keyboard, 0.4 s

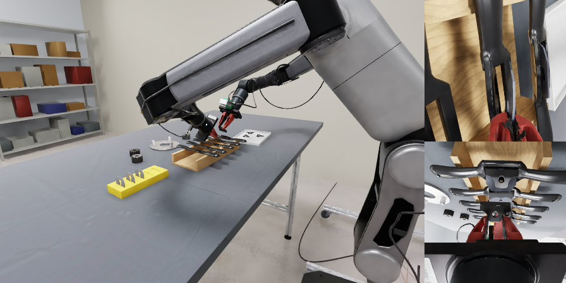R 47 245 1008, -53 69 -50, 76 12 -64, 22. L 14 277 956, 45 62 65, 50 -77 39, 1. Camera 353, 0 30 95, 100 0 0

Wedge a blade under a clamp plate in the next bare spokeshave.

R> a6 f5 s8 q1 x16 L> d3 f4 s1 k3 q4 l4 x1
